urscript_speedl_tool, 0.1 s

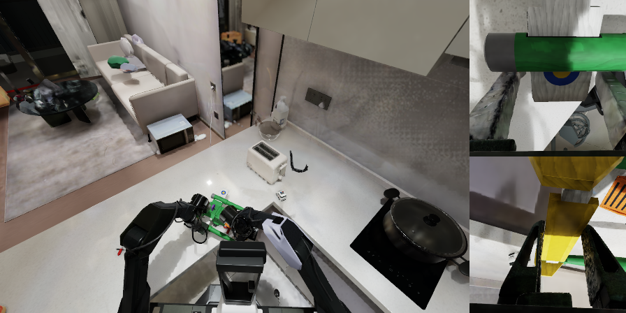R 54 877 380, 16 93 33, -91 1 41, 30. L -165 894 393, 8 99 15, 89 0 -45, 66. Camera 966, 0 72 70, 100 0 0

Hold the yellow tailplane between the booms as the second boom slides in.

speedl(in_tool([0.004, -0.004, 0.021, 0.00, 0.00, 0.00]), a=5) # right
rq_move(213) # right
speedl(in_tool([0.000, 0.000, 0.000, 0.00, 0.00, 0.00]), a=5) # left
rq_move(88) # left
